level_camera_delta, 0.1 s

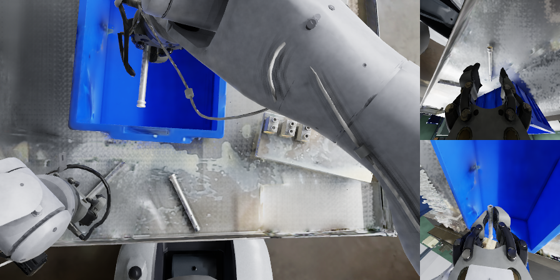R -80 536 205, -35 93 12, 93 35 -6, 10. L -210 631 -56, -3 100 -4, -72 0 70, 40. Camera 694, 5 100 8, 100 -5 0

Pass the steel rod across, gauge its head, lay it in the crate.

R475550502499499503490 L500500500500500500501
